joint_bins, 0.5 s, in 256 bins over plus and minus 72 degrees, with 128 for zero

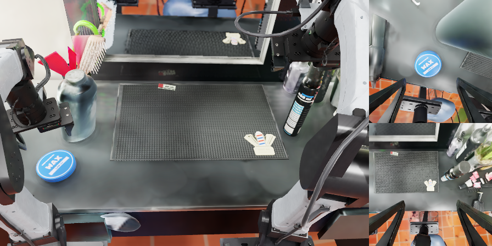R joints -13 78 98 -83 -5 -12, 278 -277 302, 46 -1 -89, 0 -100 1, 98. L joints 12 78 60 -66 3 -9, 240 274 116, 12 -2 -99, 35 -93 6, 98. Camera -253 4 699, 68 -7 -73, -5 -100 5

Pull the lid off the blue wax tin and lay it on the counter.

128 128 128 128 128 128 255 127 137 116 142 126 119 255
